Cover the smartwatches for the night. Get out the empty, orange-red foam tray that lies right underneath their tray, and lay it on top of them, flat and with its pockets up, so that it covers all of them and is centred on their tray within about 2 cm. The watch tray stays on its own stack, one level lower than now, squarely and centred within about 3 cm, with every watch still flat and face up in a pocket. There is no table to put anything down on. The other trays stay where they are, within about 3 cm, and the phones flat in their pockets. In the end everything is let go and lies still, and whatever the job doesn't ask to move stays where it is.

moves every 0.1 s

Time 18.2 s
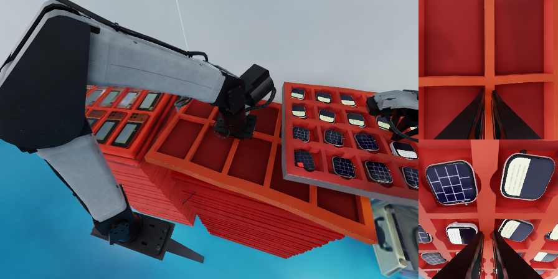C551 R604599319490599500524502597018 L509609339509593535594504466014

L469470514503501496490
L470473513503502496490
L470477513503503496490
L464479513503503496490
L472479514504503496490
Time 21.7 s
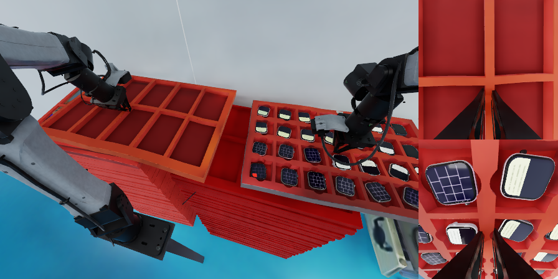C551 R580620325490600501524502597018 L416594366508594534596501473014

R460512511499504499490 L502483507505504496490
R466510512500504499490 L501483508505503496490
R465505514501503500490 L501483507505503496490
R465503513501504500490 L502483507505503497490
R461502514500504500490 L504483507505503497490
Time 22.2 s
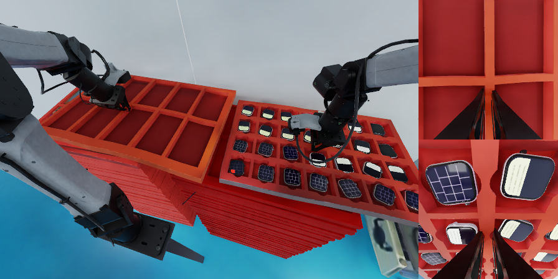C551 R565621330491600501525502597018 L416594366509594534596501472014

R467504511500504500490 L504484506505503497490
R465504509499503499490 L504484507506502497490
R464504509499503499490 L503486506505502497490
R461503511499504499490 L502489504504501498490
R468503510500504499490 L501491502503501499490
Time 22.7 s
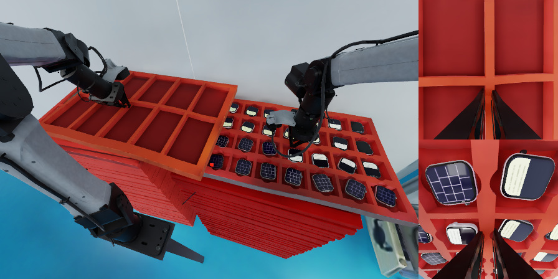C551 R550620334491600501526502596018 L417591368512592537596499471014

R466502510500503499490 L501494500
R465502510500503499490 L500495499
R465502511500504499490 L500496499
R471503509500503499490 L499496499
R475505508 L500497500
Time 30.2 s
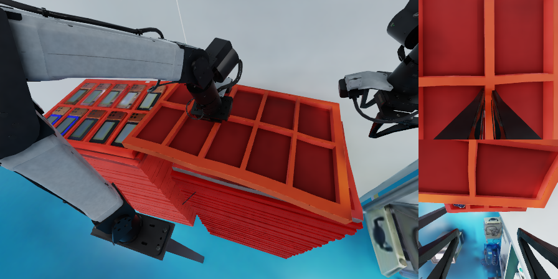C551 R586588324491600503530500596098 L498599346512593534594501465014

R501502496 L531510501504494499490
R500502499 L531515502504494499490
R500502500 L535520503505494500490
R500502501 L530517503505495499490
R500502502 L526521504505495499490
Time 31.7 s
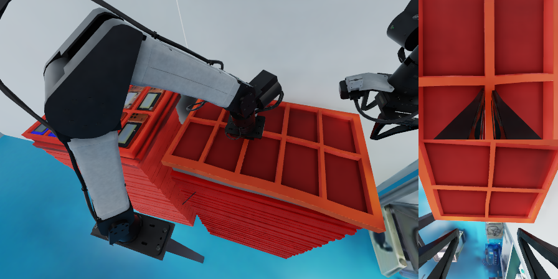C551 R586589323490600500530502596098 L519616343513592536595499468014

L496519502503497502490
L495517502503497502490
L495515502503497502490
L495513502503497502490
L494513501503498502490
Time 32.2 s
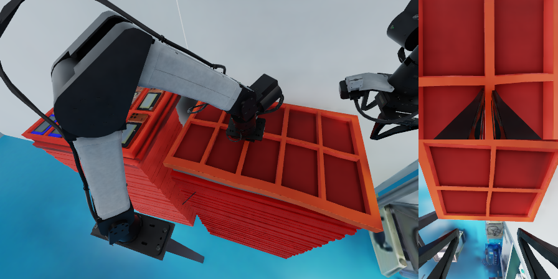C551 R586589323490600501530502596098 L519618343513592537595499469014

L494512501502498502490
L494512501502498502490
L494511501502498502490
L494511501502498502490
L494510500501498503490
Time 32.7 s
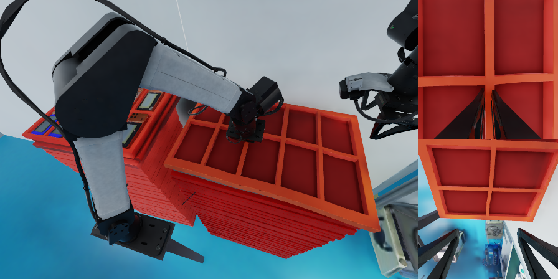C551 R586589323490600501530502596098 L519619343513591538595500469014

L494508500500498502490
L495506500
L495506500
L495506499
L496506499
L496506499
L496506499
L496506499
L496506499
L496506499
L496506498
L496505498
L496505498
L496506499499499502521
L496506499500499502521
L496505498499499502517
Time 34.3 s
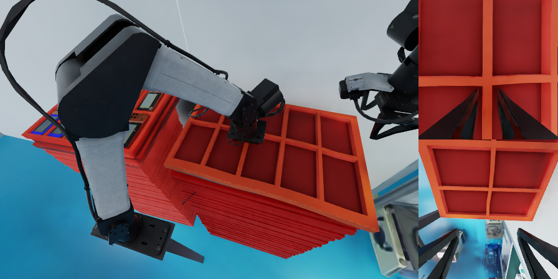C551 R586589323490600501530502596098 L520620343513591540595499470033

L492504499499500504500
L492504499498501504500
L492504499498501504500
L491498496498501504500
L490492494498502504500
L486473488498502504540
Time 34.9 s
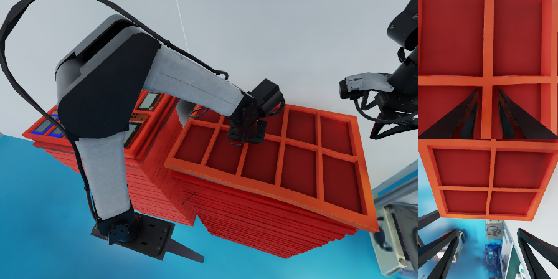C551 R586589323490600501530502596098 L520619343514591540596498471043

L482455482498502504540
L479438477499502504540
L484425477500502502526
L490434480501503500517
L494447484500503500500
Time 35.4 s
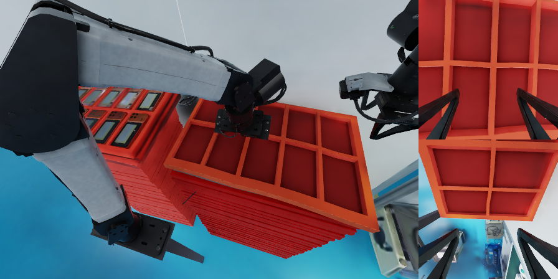C551 R586589323490600501530502596098 L514603337510591539596501473098

L494465489500503501500
L496475492500503501500
L499477495500503500500
L502476497501504498500
L504475498502504497500
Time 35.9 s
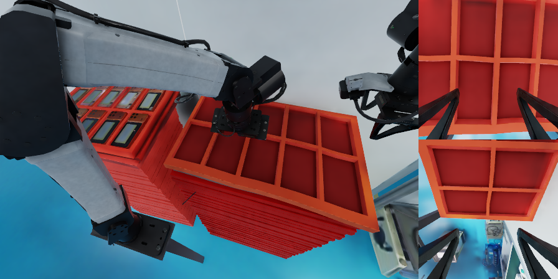C551 R586589323490600501530502596098 L512602335506592538596504474098

L505475498502504497500
L505477499502504497500
L504484499501503498500
L501495498
L499502498
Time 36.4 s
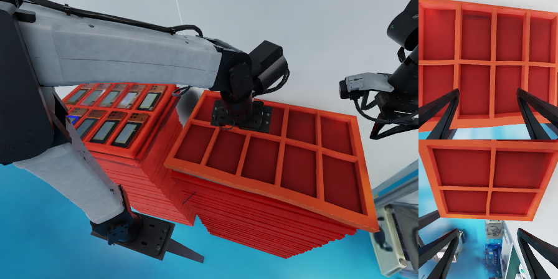C551 R586589323490600501530502596098 L513595336510591540596502472098

L500504498
L501503499
L501503499
L501503499
L501503500
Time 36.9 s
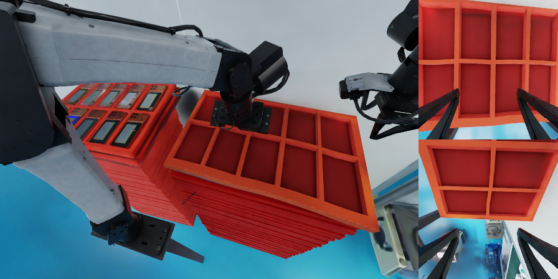C551 R586589323490600501530502596098 L513595335510592539596502471098

L501503500
L501502500
L500502500
L500502500
L500502501
L500502500
L500502500
L500502501
L500502500
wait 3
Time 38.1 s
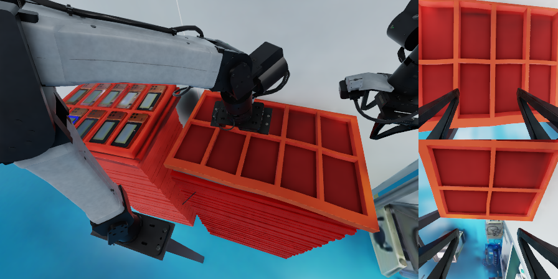C551 R586589323490600501530502596098 L513596335510592539596502471098

hold
hold
hold
hold
hold
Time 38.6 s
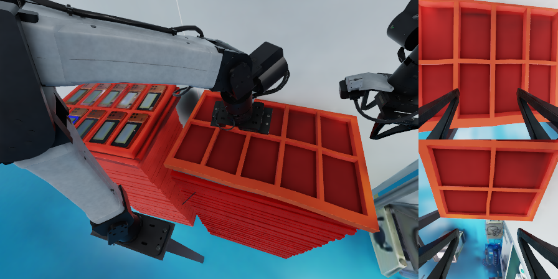C551 R586589323490600501530502596098 L513596335510592539596502471098

done
